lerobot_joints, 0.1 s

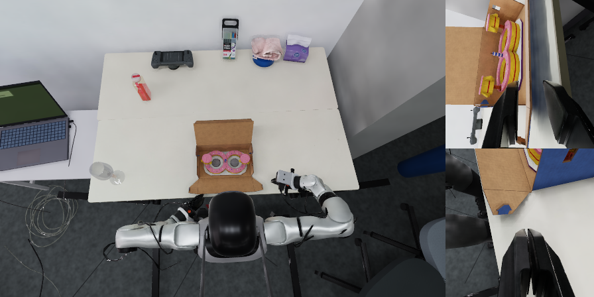R joints -16 -106 51 -12 53 -23 42, 186 -195 69, 18 68 -71, 97 -26 0, 0. L joints -5 88 -78 -33 38 8 45, 132 110 45, 63 -71 -32, -45 1 -89, 23. Camera 34 27 1016, 31 -1 -95, -4 -100 0
{"right_j1.pos": -15.7, "right_j2.pos": -106.1, "right_j3.pos": 51.3, "right_j4.pos": -11.7, "right_j5.pos": 53.4, "right_j6.pos": -22.6, "right_j7.pos": 42.1, "right_grip.pos": 0, "left_j1.pos": -4.7, "left_j2.pos": 88.0, "left_j3.pos": -78.0, "left_j4.pos": -33.0, "left_j5.pos": 38.1, "left_j6.pos": 7.6, "left_j7.pos": 45.4, "left_grip.pos": 28}

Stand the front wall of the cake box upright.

{"right_j1.pos": -15.7, "right_j2.pos": -106.1, "right_j3.pos": 51.3, "right_j4.pos": -11.7, "right_j5.pos": 53.4, "right_j6.pos": -22.6, "right_j7.pos": 42.1, "right_grip.pos": 0, "left_j1.pos": -5.9, "left_j2.pos": 86.0, "left_j3.pos": -77.5, "left_j4.pos": -33.2, "left_j5.pos": 37.5, "left_j6.pos": 8.4, "left_j7.pos": 42.8, "left_grip.pos": 29}
